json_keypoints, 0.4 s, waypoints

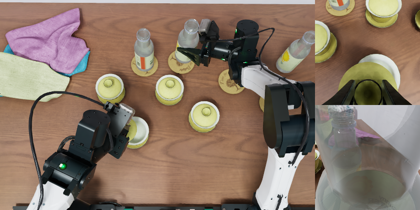R 502 -52 156, 36 92 -16, 93 -35 6, 60. L 235 127 156, 59 -37 -72, -53 -85 0, 27. Camera 23 45 913, 34 -2 -94, 0 -100 2
{"right": {"points": [458.7, -162.3, 174.8, 464.0, -37.7, 153.1, 539.1, -66.0, 158.0]}, "left": {"points": [164.3, 171.3, 242.7, 222.3, 107.0, 156.3, 247.5, 147.1, 156.4]}}

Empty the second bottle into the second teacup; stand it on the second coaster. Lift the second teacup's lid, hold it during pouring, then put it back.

{"right": {"points": [467.6, -163.0, 136.6, 484.4, -41.5, 113.9, 547.0, -69.4, 114.2]}, "left": {"points": [160.2, 164.7, 228.6, 220.4, 107.7, 140.1, 238.4, 137.7, 139.9]}}
